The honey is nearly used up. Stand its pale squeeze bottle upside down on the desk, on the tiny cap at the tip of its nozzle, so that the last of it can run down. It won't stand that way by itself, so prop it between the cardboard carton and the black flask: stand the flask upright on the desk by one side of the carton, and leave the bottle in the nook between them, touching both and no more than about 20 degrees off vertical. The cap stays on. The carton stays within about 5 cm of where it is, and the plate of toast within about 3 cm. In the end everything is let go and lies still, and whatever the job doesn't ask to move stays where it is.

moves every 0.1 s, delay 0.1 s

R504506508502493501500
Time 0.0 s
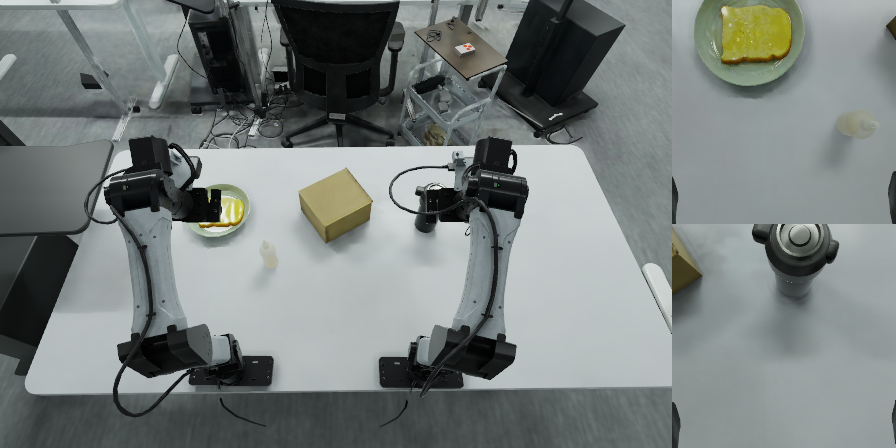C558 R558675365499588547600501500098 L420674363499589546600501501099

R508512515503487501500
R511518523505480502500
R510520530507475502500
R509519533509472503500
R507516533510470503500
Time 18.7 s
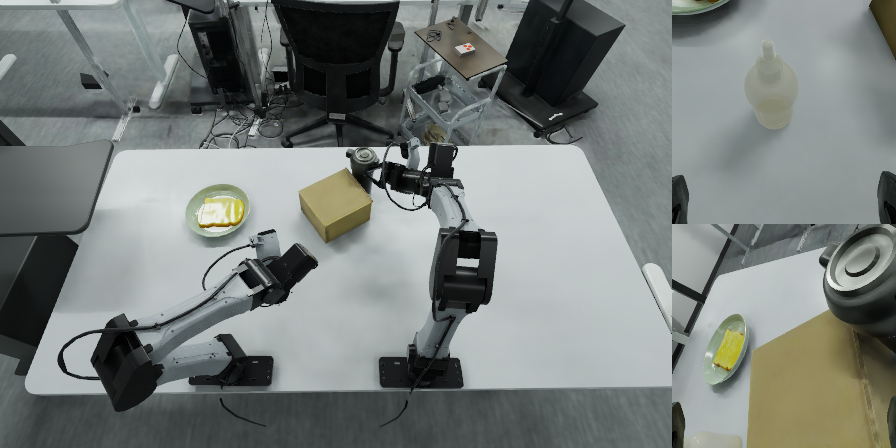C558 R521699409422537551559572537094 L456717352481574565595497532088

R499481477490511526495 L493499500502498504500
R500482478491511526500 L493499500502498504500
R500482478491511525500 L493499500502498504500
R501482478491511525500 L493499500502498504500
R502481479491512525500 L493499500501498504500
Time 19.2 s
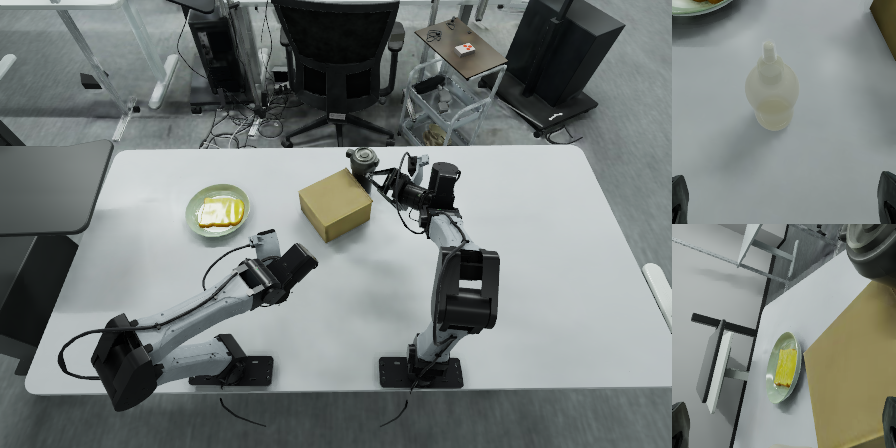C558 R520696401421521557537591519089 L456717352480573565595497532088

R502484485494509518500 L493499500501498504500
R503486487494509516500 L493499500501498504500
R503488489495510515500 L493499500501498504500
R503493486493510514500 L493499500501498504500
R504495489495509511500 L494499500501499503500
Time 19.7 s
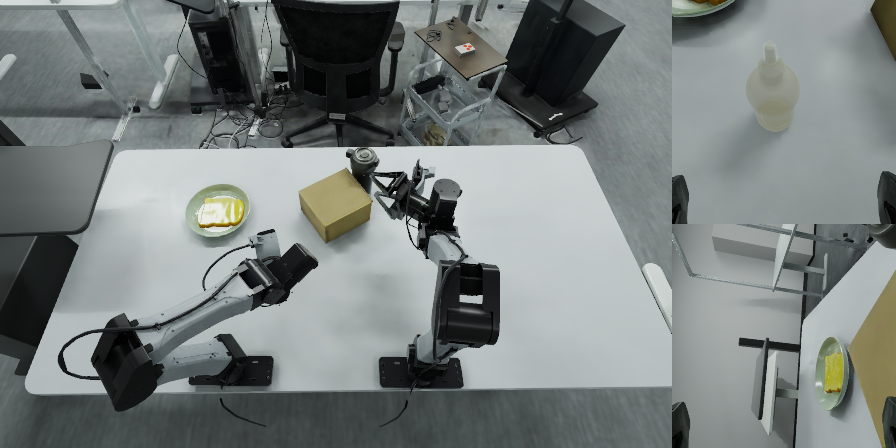C558 R520692395423508563517598509089 L456717352480573565594497533088

R502494491495508510495 L495499500
R501496490495507510495 L497500499
R500498488494507511500 L498500499
R501498488495508511500 L498500499
R501499491496507508500 L497501499
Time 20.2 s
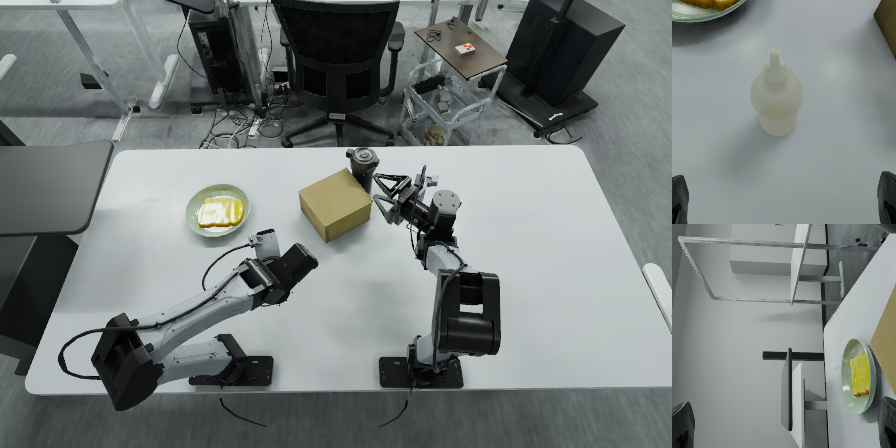C558 R520690393426502567505600503085 L455717352478572566594498533088

R502499494497506505500 L497500499
R502500496498504502500 L497501499
R502503496498504501500 L498501499
R502504496498503501500 L498501499
R502504496499503501500 L498501499
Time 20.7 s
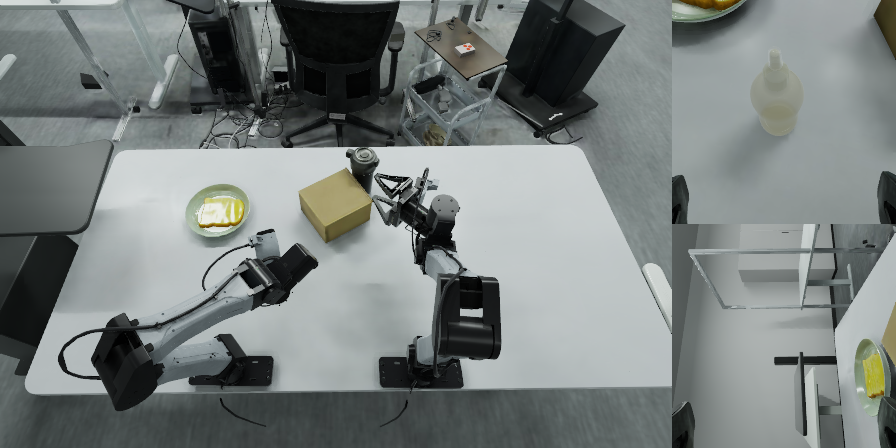C558 R520688392428500569500600501085 L455717352478572566594498533088

R501504495499503500500 L498501499
R502505496498503500500 L497501499
R501506496498503500500 L498500499
R501506496498503500500 L498500499
R502506496498503500500
R501506496498503500500
R501506496498503500500
R502506496498503500500
R502506496498503500500
R501506496498503500500
R501506496498503500500
R501506496498503500500
R501506496498503500500
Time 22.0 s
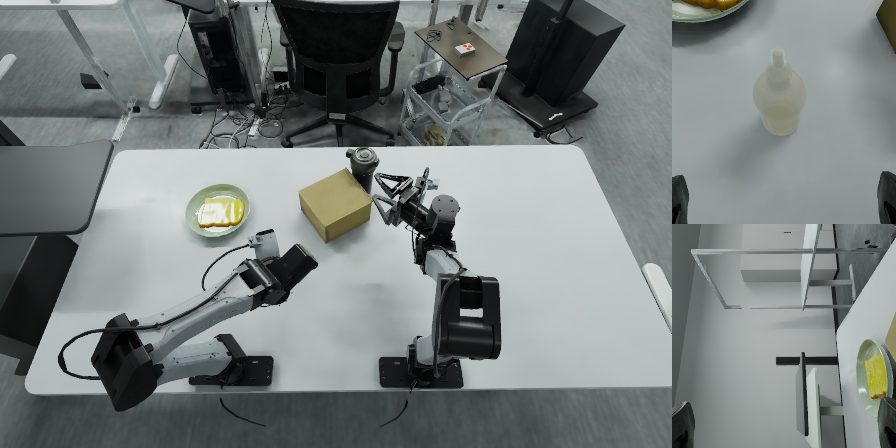C558 R521688392428499569500600502085 L455717352478572566594498533088

R501506496498503500500
R501505496498503500500
R501503497
R501503499
R501504500
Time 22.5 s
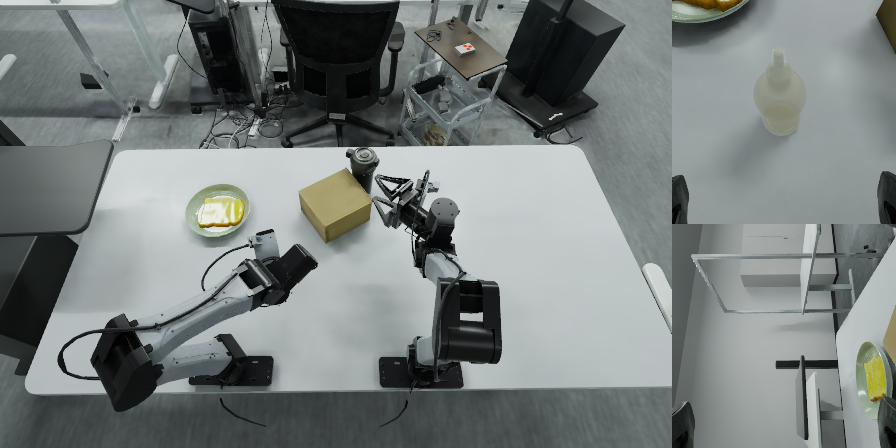C558 R521688391429499571500600501085 L455717352478572566594499533088

R501505500
R500505499
R500505499 L497508507
R500505499 L494517515
R500505499 L493522521
R500505499 L498522525
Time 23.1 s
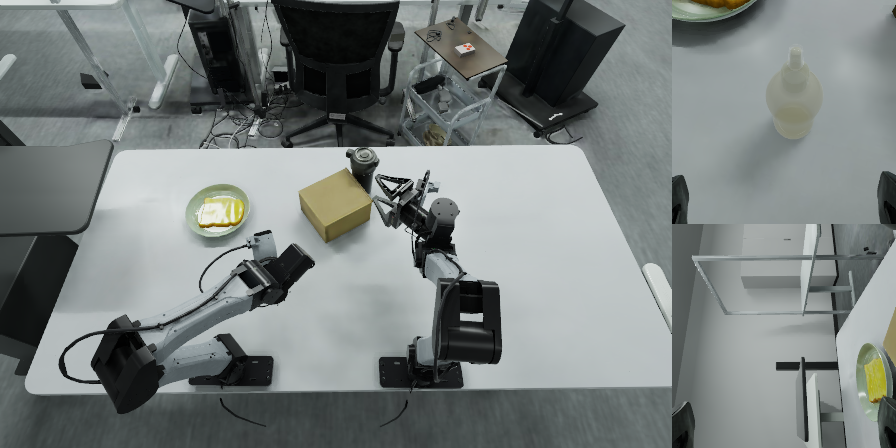C558 R521688391430499571500600501085 L451720353474572565594502535088

R500504499 L504521527501503496500
R500503500 L507521527501504496500
L507520528502504495500
L508519527502504495500
L509513522502504495500
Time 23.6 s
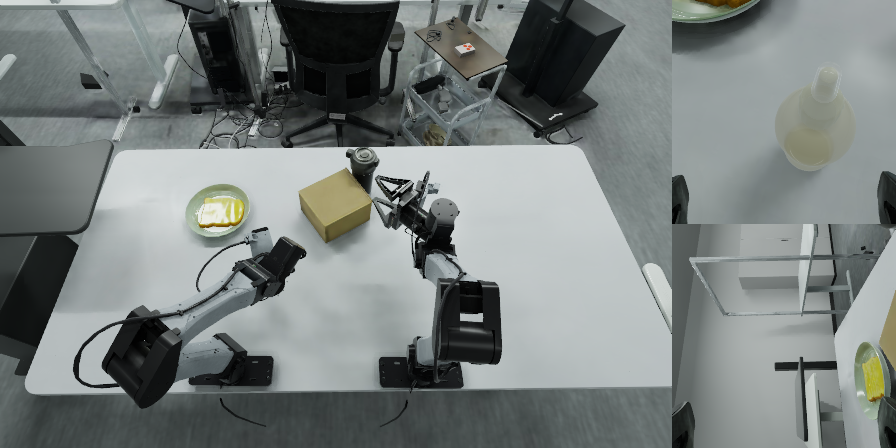C558 R521689391430500571500600500085 L447729361472572564593504536088

L510510520502504495500
L509509518502503494500
L506510517502503495500
L506510514501503495500
L507508512501503495500
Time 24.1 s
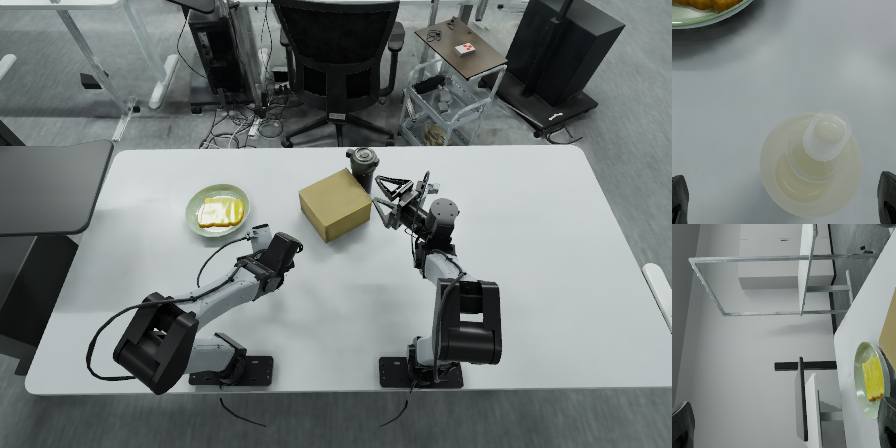C558 R521689391430500571500600500085 L446734366473571565593503535088

L508507512501502495500
L508507511501502496500
L506508511501502496500
L505508511501502496500
L505507510500502496500
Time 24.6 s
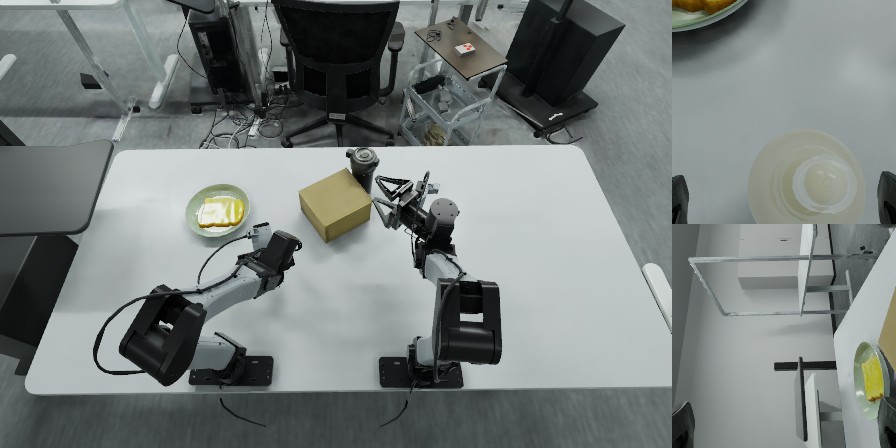C558 R521689391430500571500600500085 L446736369474571565594502535088

L507505508500502496500
L508503506501502496500
L508502506501502496500
L507502505501502496500
L507503504500502496500
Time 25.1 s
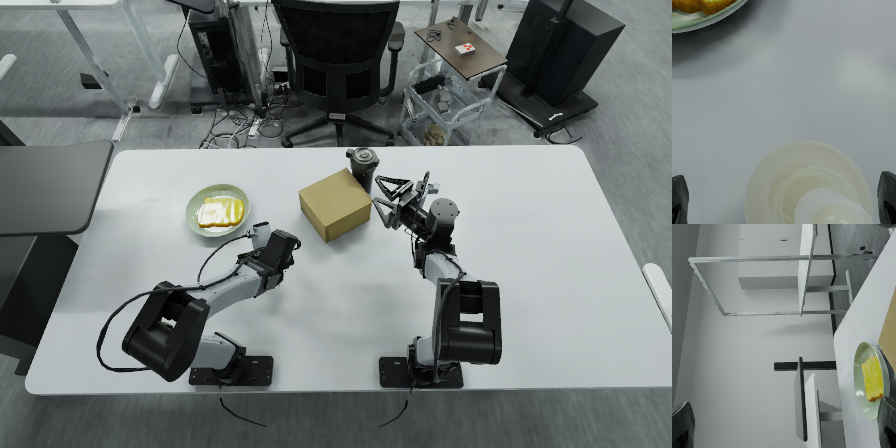C558 R521689391430500571500600500085 L446737370474571565594502535088

L507503504500502496500
L507503504500502496500
L507503504500502496500
L507503504500502496500
L507503504500502496500
L506503504500501496500
L505503503500501497500
L503502502
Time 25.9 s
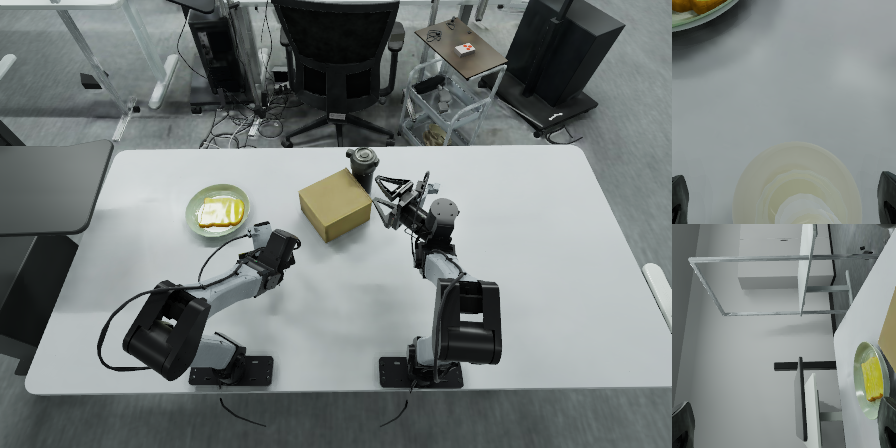C558 R521689391430500571500600500085 L447737370476571566594501534088

L503500502
L502501502
L502501501
L502501501
L502501501
L502501501
L502501501
L502501501
L502501501
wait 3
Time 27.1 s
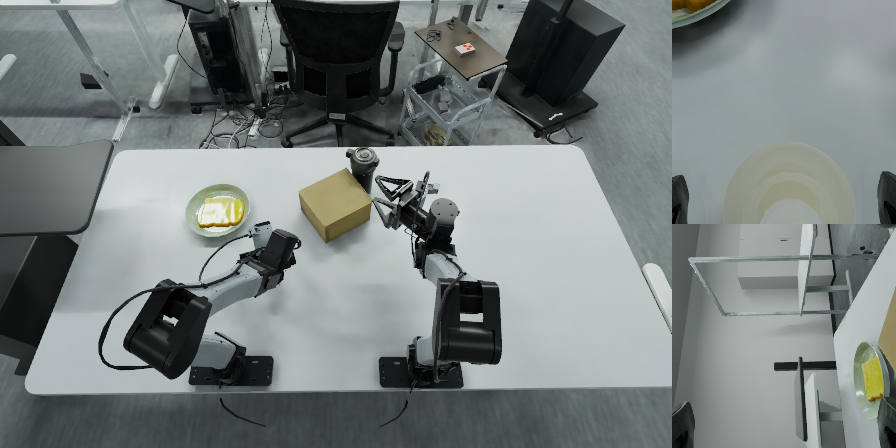C558 R521689391430500571500600500085 L447738371477572566594500533088

hold
hold
L500499501500500500495
L500499501500500500495
L500499501500500500491
L500499501500500500491
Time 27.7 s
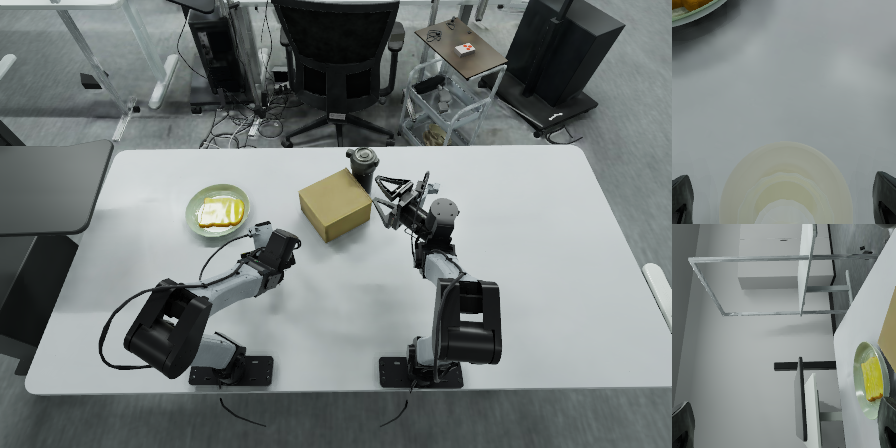C558 R521689391430500571500600500085 L447738371478572566594499533082

L499499501500500500491
L500499501500500500491
L500499501500500500491
L500499500500500500491
L500499501500500500491
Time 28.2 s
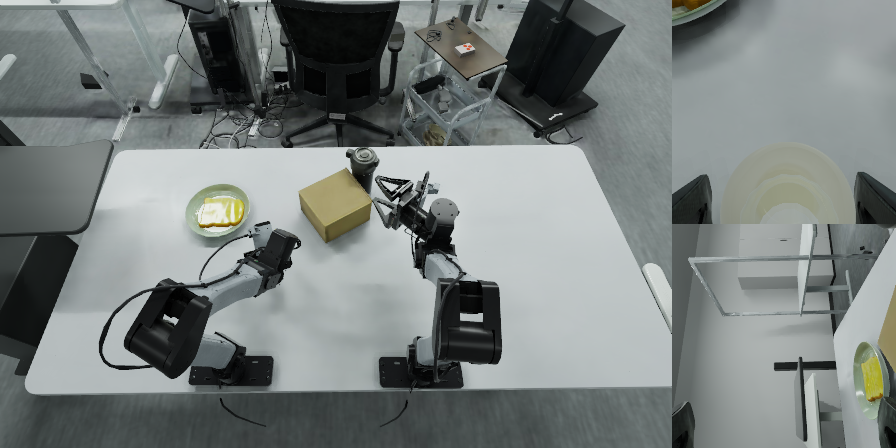C558 R521689391430500571500600500085 L447738371478572566594499533065

L500498501500500500491
L500498501500500500491
L500498501500500500491
L500498501501500500491
L500498501501500500491
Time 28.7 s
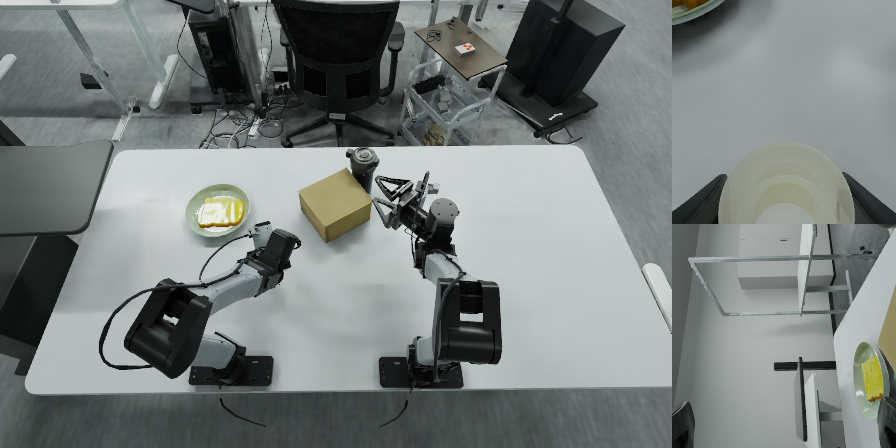C558 R521689391430500571500600500085 L447738371478572566594499533048

L500498501501500500491
L500498501500500500491
L500498500500500500491
L500498500501500500491
L500498500500500500491
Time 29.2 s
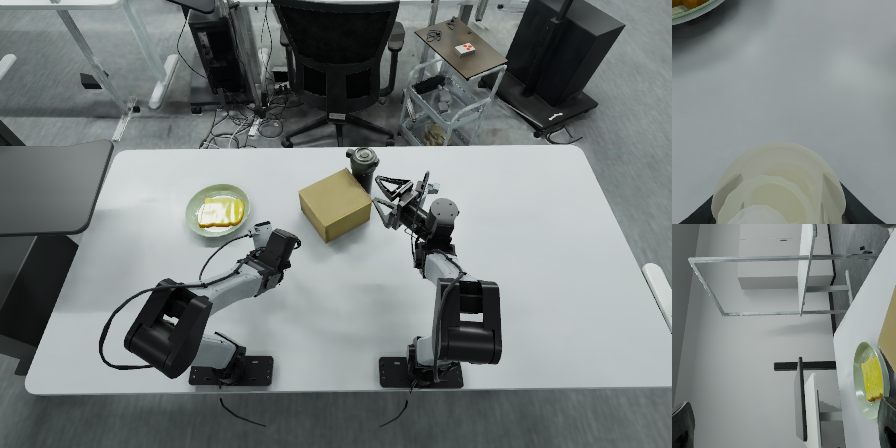C558 R521689391430500571500600500085 L447738371478572566594499533036

L500498501500500500495
L500498501500500500495
L501485501502500497495
L501472501503500495506
L507457505505500488500
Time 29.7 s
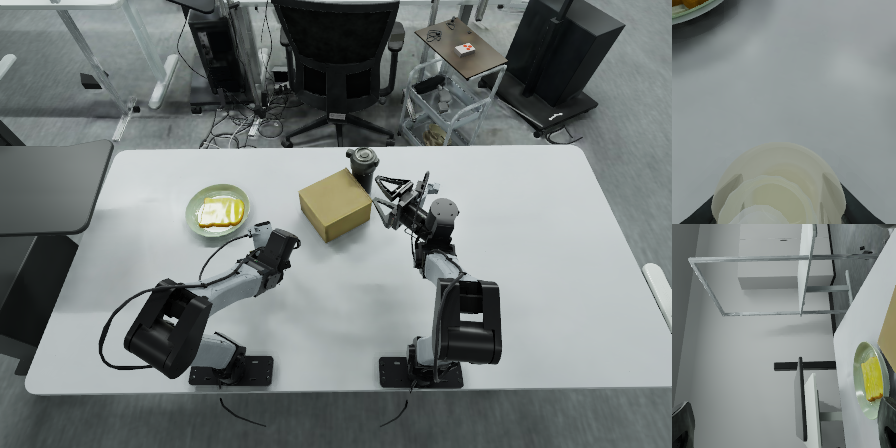C558 R521689391430500571500600500085 L447737370478573565594499533036

L514446510508500483500
L523449513508500478500
L528457513507500476500
L530464513507500474500
L532464514508500473500
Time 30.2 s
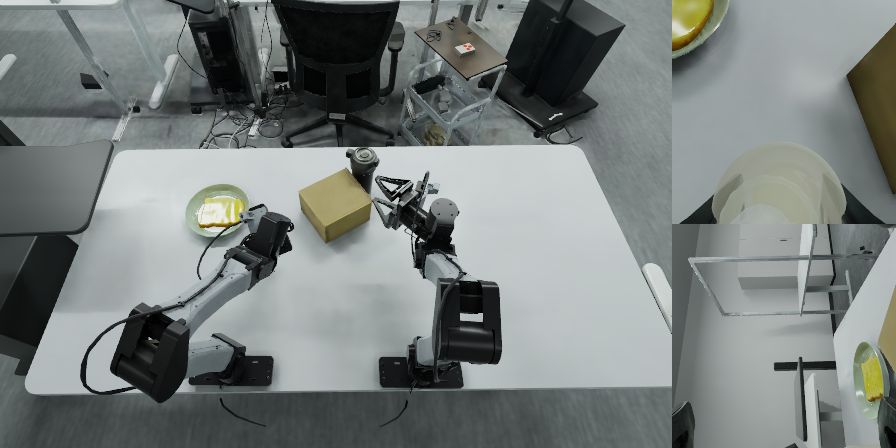C558 R521689391430500571500600500085 L454720375494569572591475532036

L533463516509500472500
L535459520512500470500
L537458522513500469500
L538460523514500469500
L539460523514501469500
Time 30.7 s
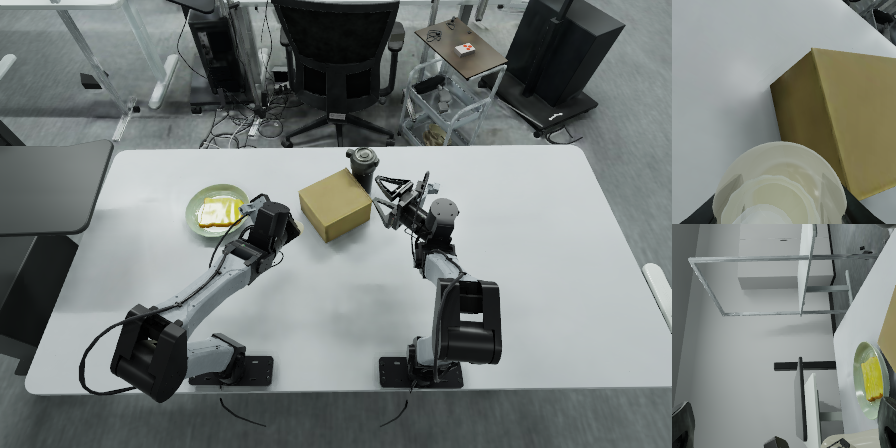C558 R521689391430500571500600500085 L464712380513562577579446530036

L539460524514501468500
L540457523515501468500
L541456523515501468500
L541455523516501467500
L539455523516501467500
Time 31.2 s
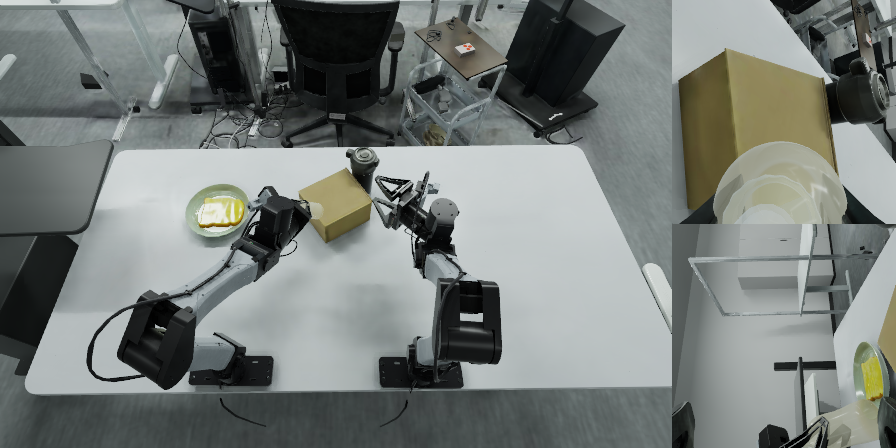C558 R521689391430500571500600500085 L475705388529547584556421525036

L538455522517501467500
L536457520517501468500
L529461515514501474500
L525464512513501476500
L522465510513501478500
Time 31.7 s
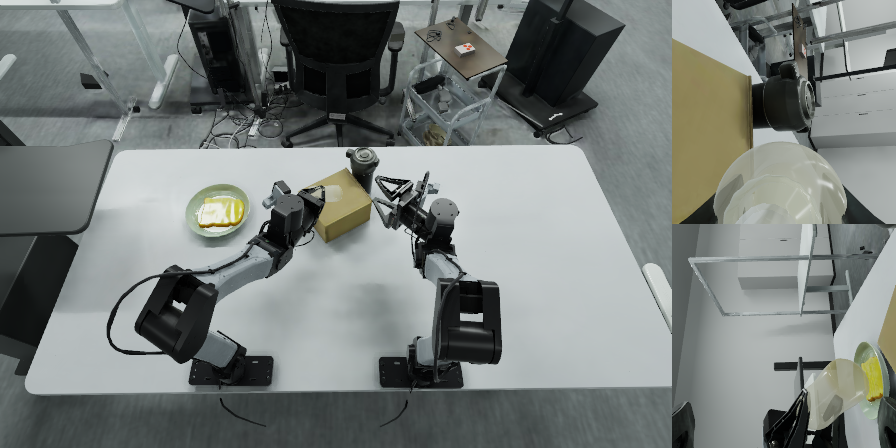C558 R521689391430500571500600500085 L486700395538527588530406516036

L522467510512501480500
L519471509511501482500
L514471506510501486500
L512470505510501487500
L512470505510501487500
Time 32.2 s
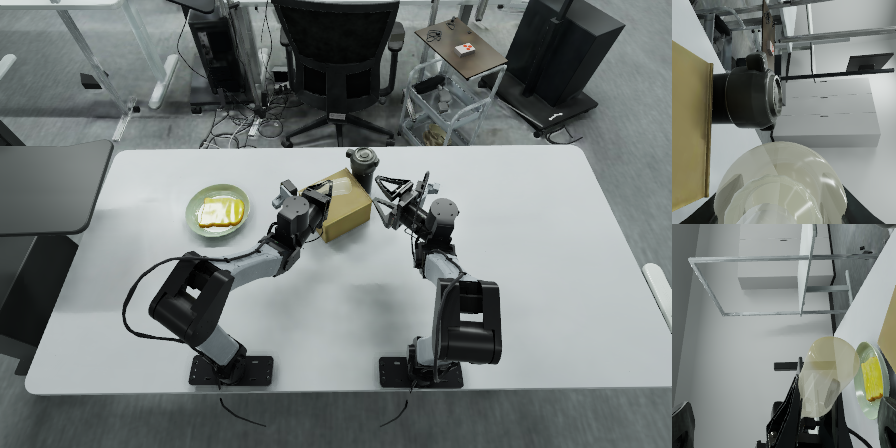C558 R521689391430500571500600500085 L492698398542516590515402510036

L514472506509501487500
L514475506509501487500
L513475505509500488500
L510475503508500490500
L507475502507500492500
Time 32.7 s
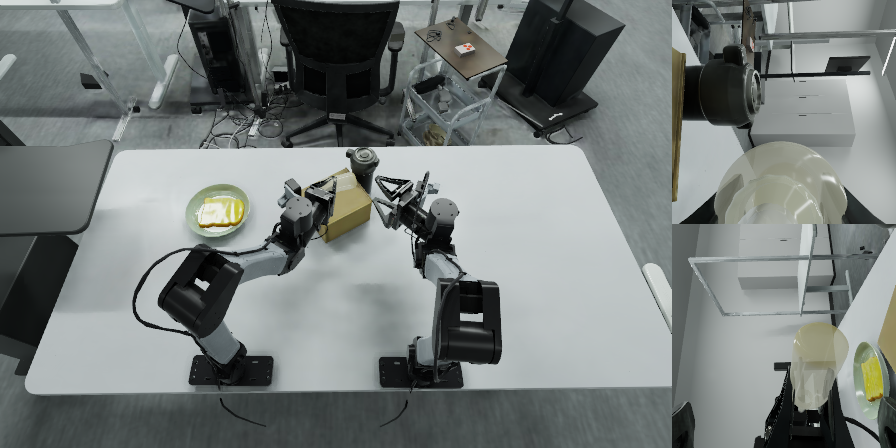C558 R521689391430500571500600500085 L495697400543508590506400506036

L505475501507500493500
L504478501506500494500
L504480501506500495500
L504481501506500495500
L504481501506500496500
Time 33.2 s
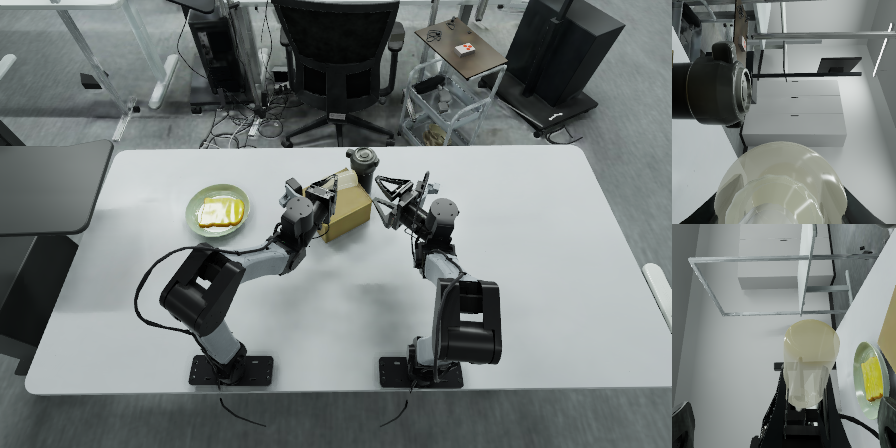C558 R521689391430500571500600500085 L495695401543506590503400505036

L504482501505500496500
L504483501505500496500
L504483501505500496500
L504483501505500496500
L504483501505500496500
L504483501505500496500
L504485500504500497500
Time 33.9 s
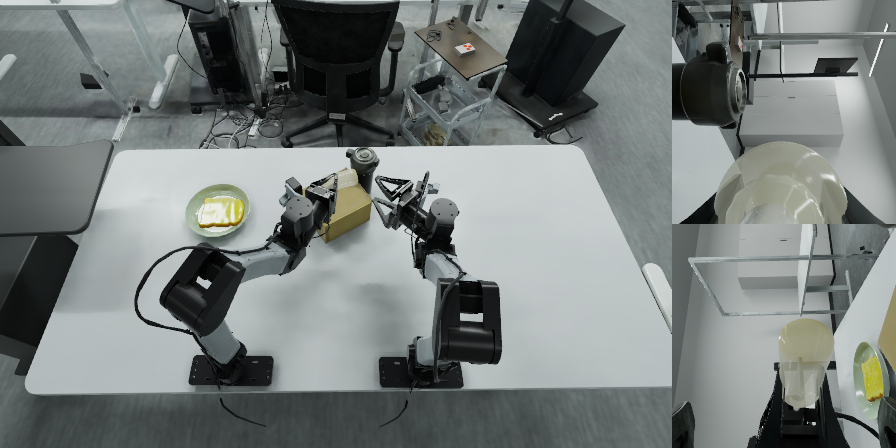C558 R521689391430500571500600500085 L496694401543504590502400503036

L502489500503500498500
L501495500
L500497500
L500498500
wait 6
R491500508
R481500517
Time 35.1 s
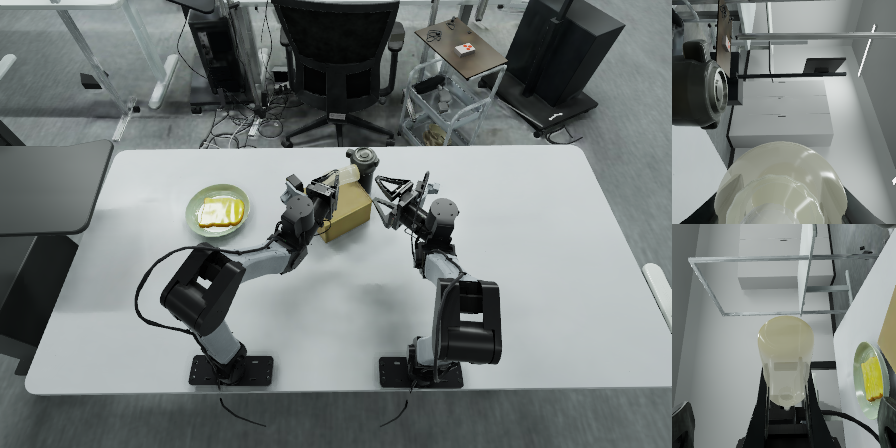C558 R521690391430500571500600499085 L496691401543500590499400500036

R476499524501500499500
R479497526
R489496519502503499500
R491496517502503499500
R492497515502503499500
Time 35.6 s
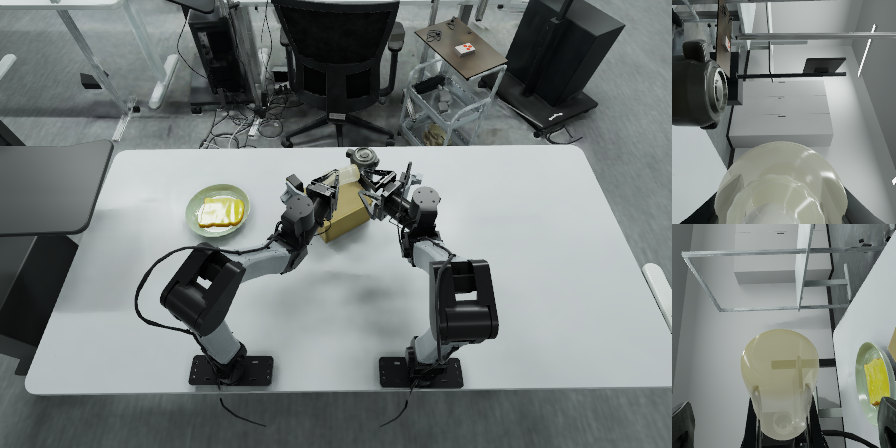C558 R512690398428501570500600498085 L496691401543500590499400500036

R491497515
R493499512
R495498510
R496499510
R495499510
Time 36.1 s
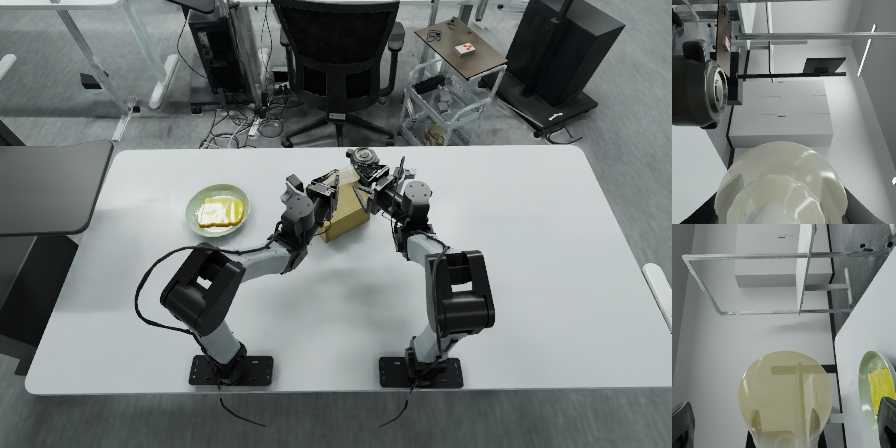C558 R508690402429501570501600499085 L496691401543500590499400500036

R497499507
R497499507
R496499507
R496500507
R497501505
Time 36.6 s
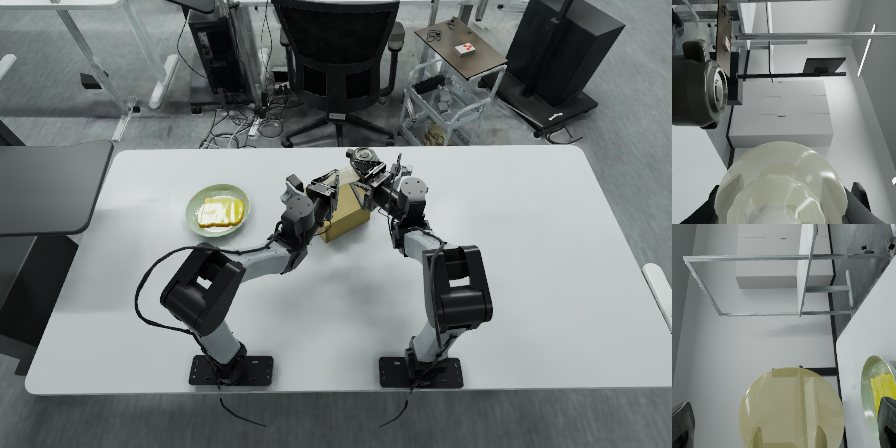C558 R506689405429501571501600500085 L496691401543500590499400500036

R500501504
R500500503
R500500503
R500500502
R500500502
R500500502
R500500502
R500500502
R500500502
R500500502
R500500502
hold
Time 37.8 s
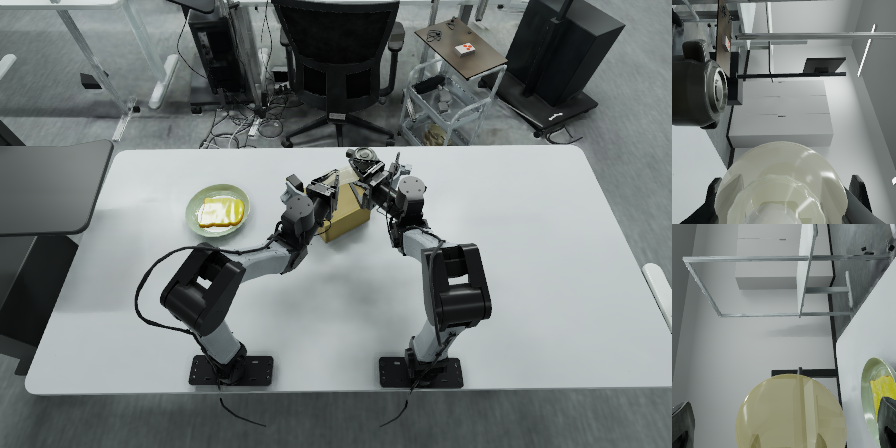C558 R506690405430501571501600500085 L496691401543500590499400500036

hold
hold
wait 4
R500500500500500500495
R500500500500500500495
R500500500500500500491
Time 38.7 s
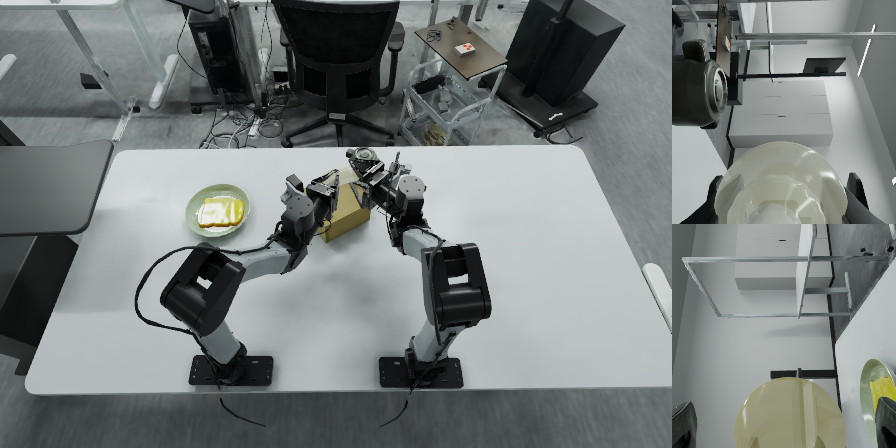C558 R506690406430501571502600500082 L496691401543500590499400500036

R500500500500500500491
R500500500500500500491
R500500500500500500491
R500500500500500500491
R500500500500500500491
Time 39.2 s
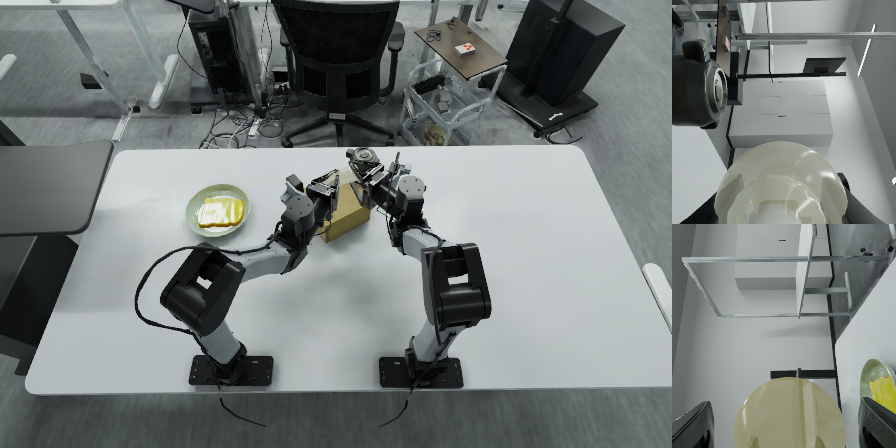C558 R506690406430501571502600500065 L496691401543500590499400500036

R500500500500500500491
R500500500500500500491
R500500500500500500491
R500500500500500500491
R500500500500500500491
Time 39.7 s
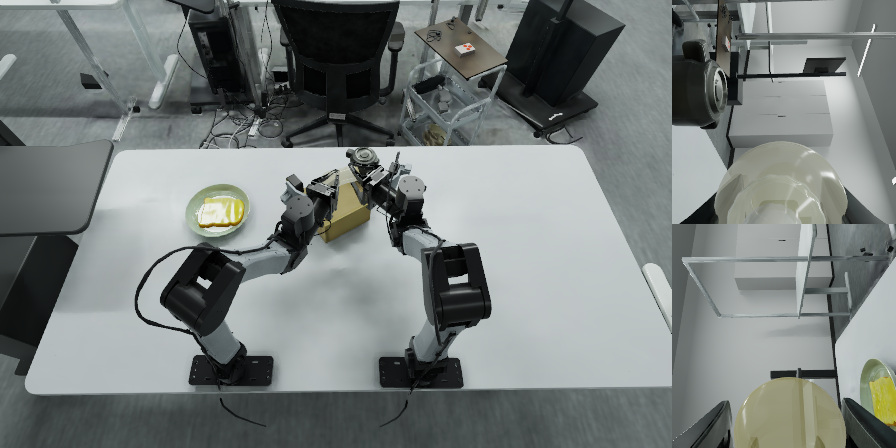C558 R506690406430501571502600500049 L496691401543500590499400500036

R500500500500500500491
R500499500500500500491
R500498500501500500491
R500498500501500500495
R500498500501500500495
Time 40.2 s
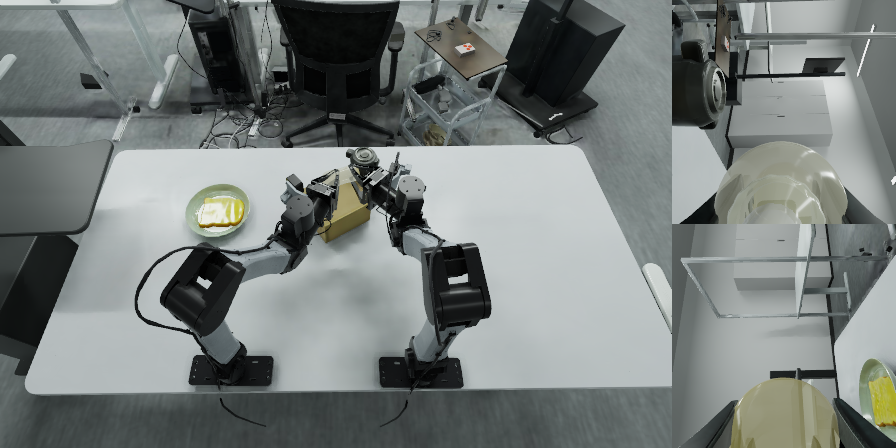C558 R506690406430501571502600500042 L496690401543500590499400500036

R500498500501500500495 L500501499500500500539
R500498500501500500506 L500500499500500500539
L500501500500500500522
hold
L499502500
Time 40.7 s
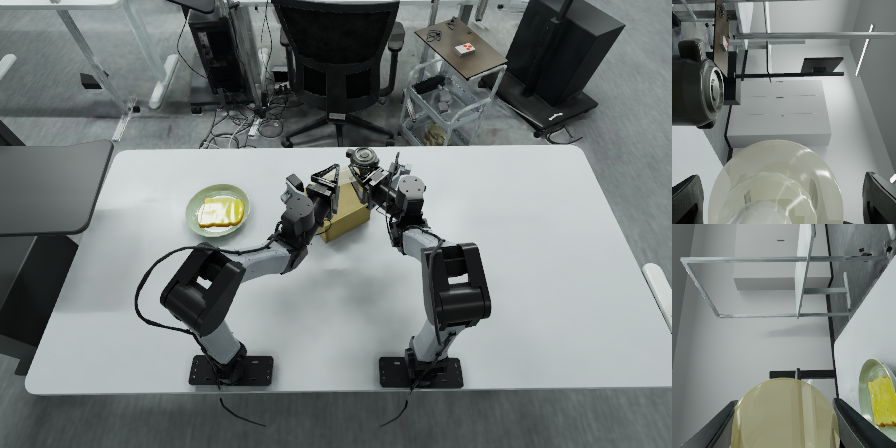C558 R506690406430502571502600500042 L497690401543499590499400499075

L499502500
L494503488
L488504477
R507500490503501496500 L482505464
R515502481505502492500 L478506459
R515502480504502492500 L484507471
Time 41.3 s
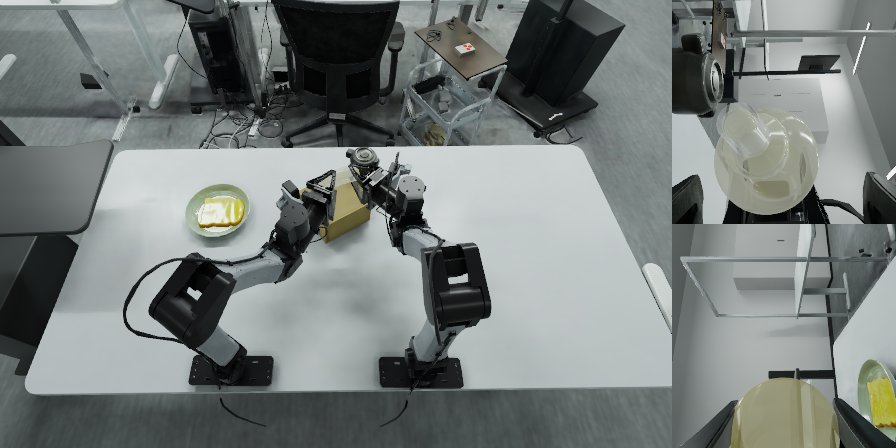C558 R506690405430502571503600501042 L494689394544498590498400498075

R521503473506502488500 L481509478497498505500
R527505469507503485500 L478513483495498510500
R527510469505503485500 L478518484494498512500
R526511468506502483500 L476519496493498518500
R526514469507501480500 L473523511491496525500
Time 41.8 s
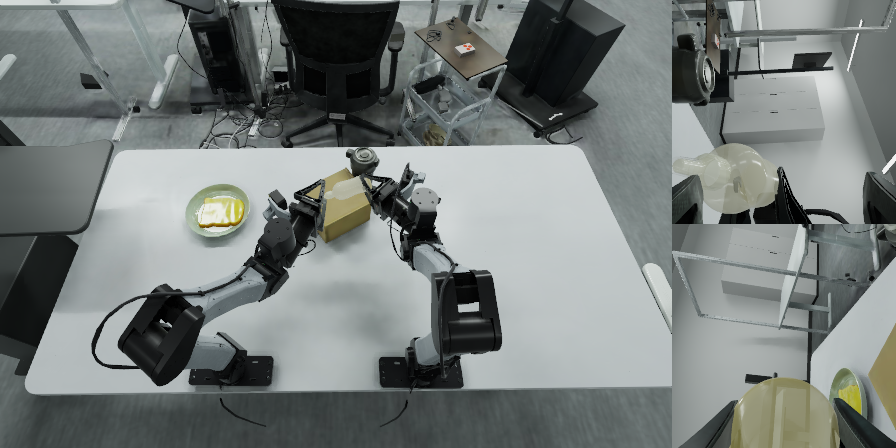C558 R514689396434504575518598511042 L487684384544496590500400495075

R527518472507501477500 L471526518489496530500
R525517476507501475500 L475520518489498532500
R521518482507500474500 L476518516490499532500
R519520485506500474500 L475520515489500533500
R517522489505499474500 L475522515488500533500
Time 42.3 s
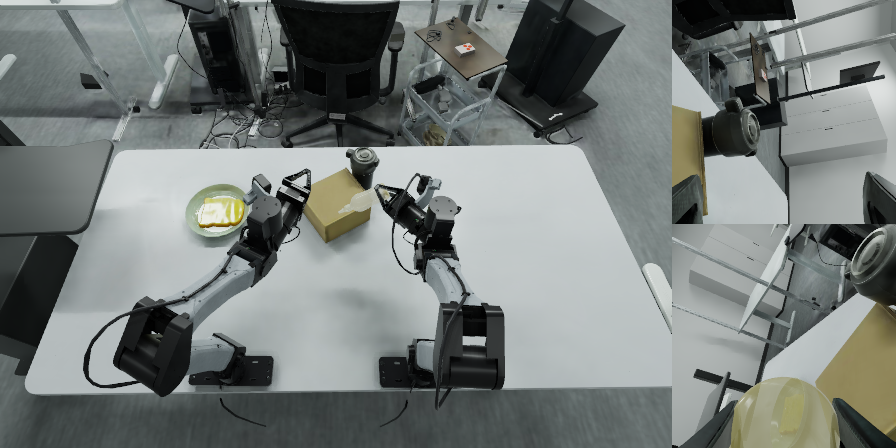C558 R524690390440511579545586522042 L476684392534513593530405502075

R516520492505499474500 L474523516488500533500
R516516496506499473500 L478526514488500530500
R516511499507498473500 L479530512487500528500
R516506504508498473500 L487530506488500520500
R516507507508498473500 L491526502490500513500
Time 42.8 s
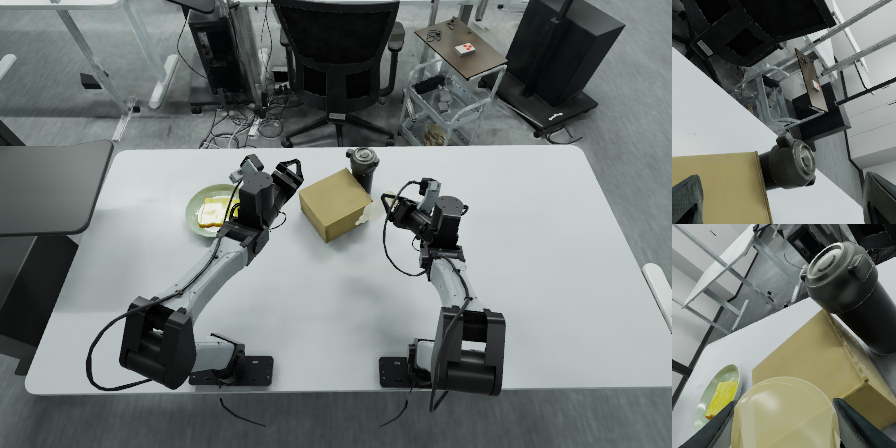C558 R529696389445524580570565529042 L467683399525528593559419508075

R514513511506498473500 L495523500492501508500
R514518514505498473500 L496521500493500506500
R512522520504498473500 L496518501494500504500
R509522525505497473500 L496517501495500503500
R506523531504496474500 L496516501495500503500
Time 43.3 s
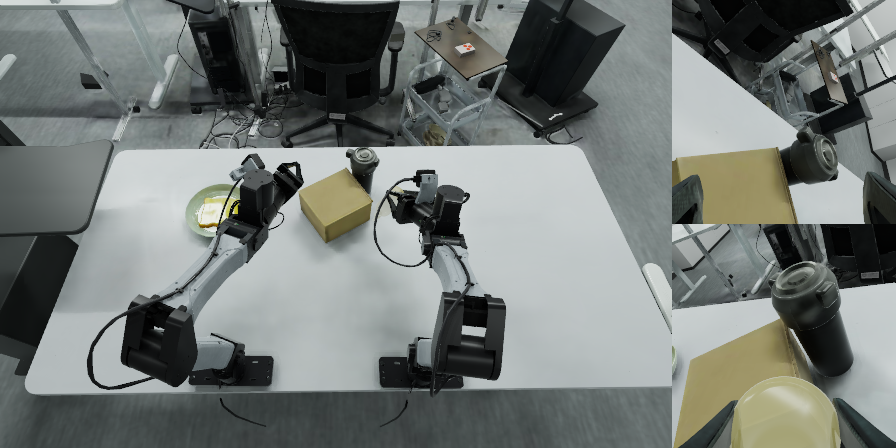C558 R533700396452533581586536537042 L466685399524532592564424510075

R501523534504495476500 L497516501495500503500
R498519529503496480500 L497515501495500503500
R497518528503497482500 L497516501495499502500
R497516527504497484500 L497515501495499502500
R497514527503497486500 L497515501495499502500
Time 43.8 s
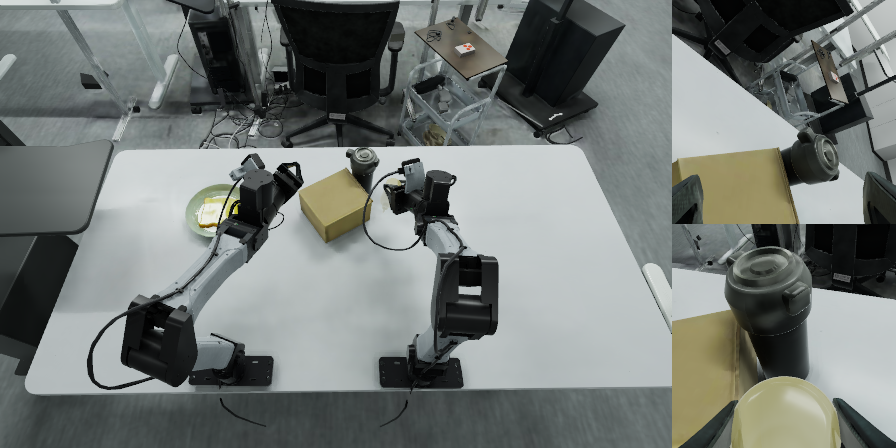C558 R532709409457542580590510542042 L466685399524532592564424510075

R498510518503498490500 L497516501495499502500
R495505513503499493500 L497515501495499502500
R491503511502499496500 L497515501495499502500
R490503512502499497500 L497515501495499502500
R491503510 L497515501495499502500
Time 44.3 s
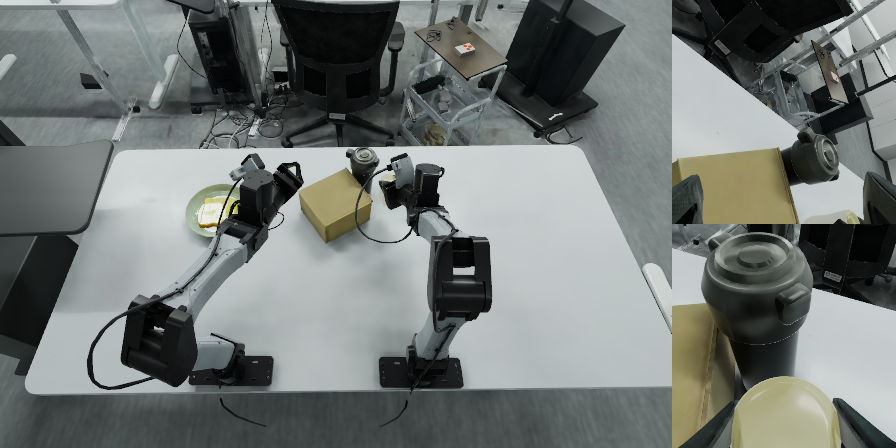C558 R530713416460545580589499545042 L466685399524532592564424510075

R494502507 L497515501495499502500
R494501506501500499500 L497514501495500502500
R494500506 L497510501497500501500
R493500505 L497505500
R492501504 L499502500
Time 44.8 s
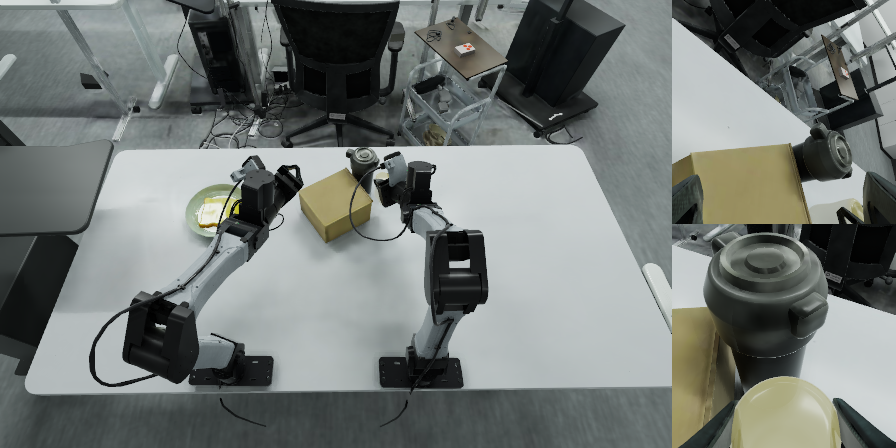C558 R527715419461546580589496546042 L465689399522536590565426514075

R494501503 L500502499
R496500503 L500502499
R499498502 L500502499
R500498502 L500502499
R499498502 L500502499
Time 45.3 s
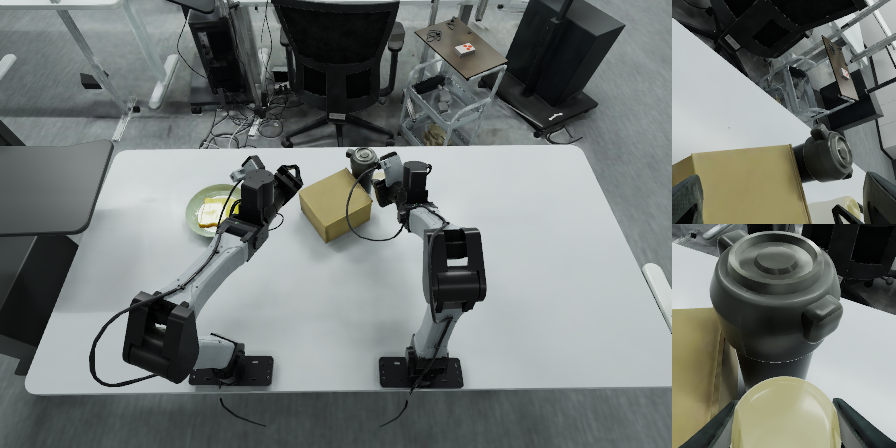C558 R525716419462546580589495546042 L465689399522536590565426514075

R499498501 L500502499
R499498501 L500502499
R499498501 L500502499
R499498501 L500502499
R499498501 L500502499
R499498501 L500502499
R499498501 L500502499
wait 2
